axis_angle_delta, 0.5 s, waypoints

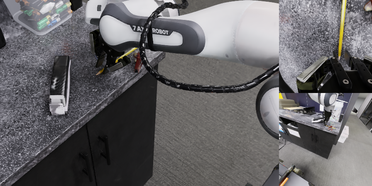R 848 -96 22, 26 17 -95, -97 1 -26, 26. Camera 242 389 800, 45 -47 -76, -72 -69 0

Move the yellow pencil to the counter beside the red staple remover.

position: 0.0 -0.3 3.5; rotation: -0.18 -0.24 -0.95 0.4; gripper: 6.6
